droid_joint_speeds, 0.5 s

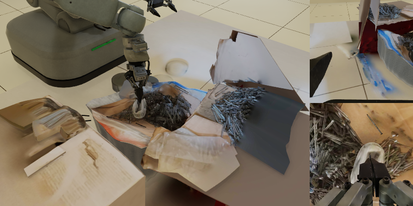R joints 19 49 -82 92 153 2 62, 516 -228 248, 23 -15 -96, -49 -87 2, 3. L joints 128 -77 -35 -135 -10 -6 4, 298 197 395, 95 -18 -26, -18 -98 2, 101. Camera 1104 -808 927, -51 57 -64, 75 67 1

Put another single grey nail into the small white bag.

[-0.23, -0.04, 0.19, -0.02, -0.12, 0.12, -0.02, 1.00, 0.00, 0.00, 0.00, 0.00, 0.00, 0.00, 0.00, 0.00]
